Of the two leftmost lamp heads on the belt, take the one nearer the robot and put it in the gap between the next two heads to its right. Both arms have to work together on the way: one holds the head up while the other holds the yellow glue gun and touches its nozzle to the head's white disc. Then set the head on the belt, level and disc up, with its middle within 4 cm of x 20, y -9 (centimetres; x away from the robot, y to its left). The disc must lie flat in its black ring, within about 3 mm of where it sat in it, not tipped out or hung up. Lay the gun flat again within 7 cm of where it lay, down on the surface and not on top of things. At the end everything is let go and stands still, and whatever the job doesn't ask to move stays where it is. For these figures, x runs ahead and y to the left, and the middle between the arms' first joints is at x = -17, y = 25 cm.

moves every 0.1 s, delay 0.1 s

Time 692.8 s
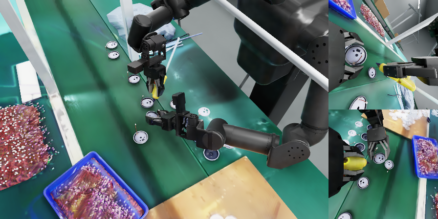C554 R485708420501593464425525562041e509658508 L480721405423537553564539566066e601679349

R496504490e486489495 L498499504
R494505496 L498499504499501502490
R497506496 L498499503
R498507495 L499499504499501501490
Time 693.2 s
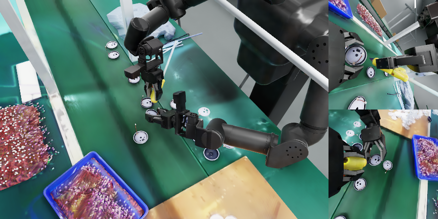C554 R483710417503593465425525561041e506656506 L480720406423535553564541565066e601679349

R498506494e494495497 L499499504499501502490
R498505495e492492499 L498499502
R496505498
R498504499
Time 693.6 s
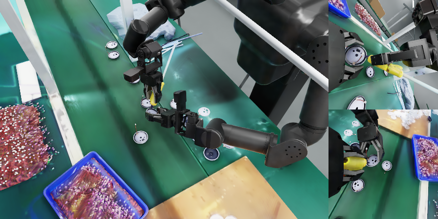C554 R483712416503593464425526561041e505655505 L480720407423535554564543564066e600679350

R500502499
hold
hold
hold
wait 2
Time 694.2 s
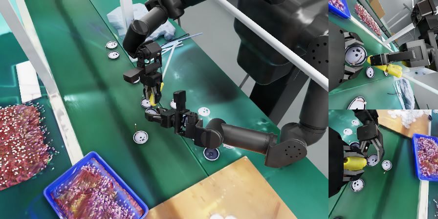C554 R483712415503593465425526561041e504655505 L479720407423535554564543564066e600679350

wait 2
R499503499
R498506498
R499504498
R499504498
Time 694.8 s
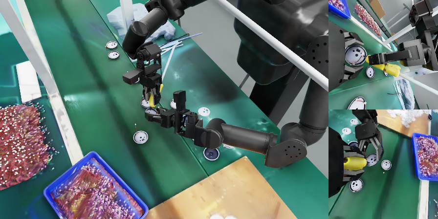C554 R482714415503593464425526561041e504655504 L479720407423535554564543564066e600679350

R498505498e495494499
R500504499e494493501
R498502503
R498501503 L500498501
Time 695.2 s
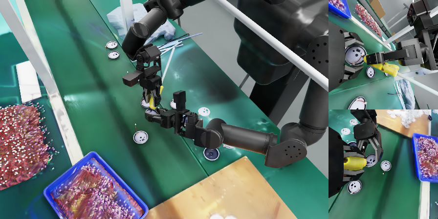C554 R482715413504593464425527561041e503654504 L479721407423535554564543564066e600679350

R498501503 L500498501
R498501503 L500498501
R498501503
R498501503
R498501502
R498501502
R499501502
R499501502
R499501501
R499501501
R499501501
R499501501
R499501501
R499501501
R499501501
R502496505
R505491510
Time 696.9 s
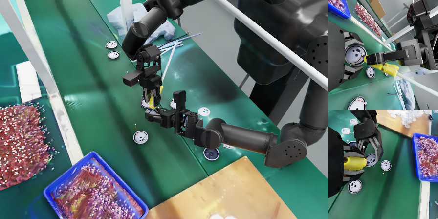C554 R482714414503593464425526561041e504653506 L479720407423534554564543564066e600679350

R510487520499501502490 L500502499
R515484524496501505490 L500504497
R514489518497500504490 L500505497
R514496521496501505490 L498506500501495496490
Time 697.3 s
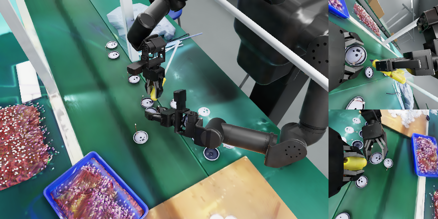C554 R485710423497593463425522562041e508648518 L479719408423534554564543564066e600680351

R513499527493502509490 L495506504504491493490
R513501525495501507490 L497501508504493495490
R516506523496500506490 L496503506504492495490
R513508527494501509490 L495506505506489493490
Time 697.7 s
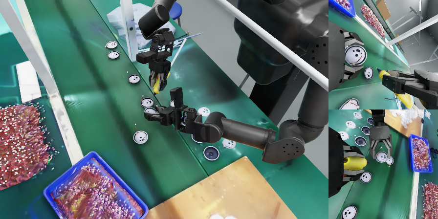C554 R486710433482588455424517563041e515637532 L477722409420539546559535573066e600681355

R516509524496501505490 L497504507505492495490
R518511525496501505490 L497505505505491495490e497502509
R514511529494502509490 L496509503505488493490e496502511
R519513527497500505490 L498506507504493495490
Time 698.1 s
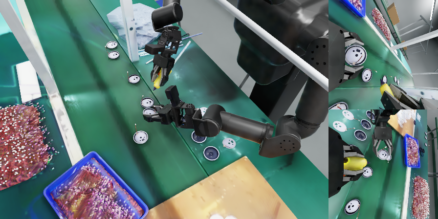C554 R487712443467579449425510565041e516620539 L475725410417543536549524584066e600683360

R522517528497500504490 L498506507505493494490
R516516531495502508490 L498511502505489492490
R513516528497502505490 L499508503504491495490
R511520524497502505490 L500510502505491494490e495500506
